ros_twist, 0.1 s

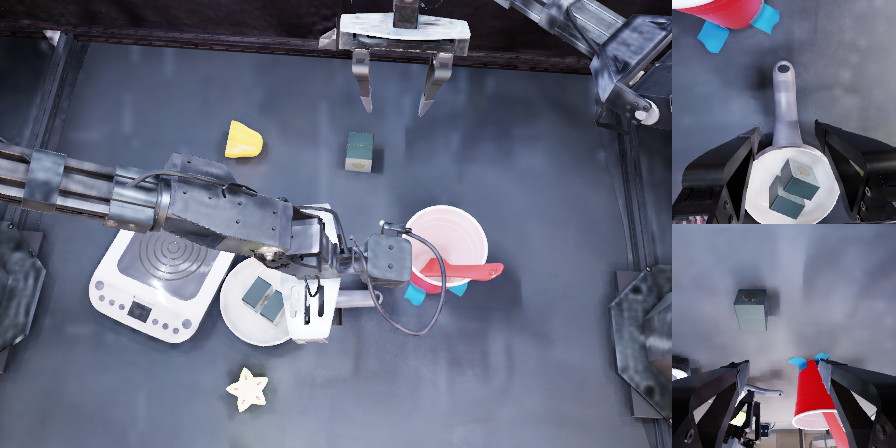R 261 -75 121, -42 -1 -91, 0 -100 1, 60. L 25 -9 52, 1 -27 -96, -100 -6 1, 51. Camera -173 -16 761, 38 1 -92, 6 -100 2

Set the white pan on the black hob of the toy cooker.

right_twist: {linear: {x: 0.000, y: 0.000, z: 0.000}, angular: {x: 0.00, y: 0.00, z: 0.00}}
right_gripper: {position: 0.060}
left_twist: {linear: {x: 0.001, y: -0.001, z: -0.029}, angular: {x: 0.00, y: 0.00, z: 0.00}}
left_gripper: {position: 0.052}
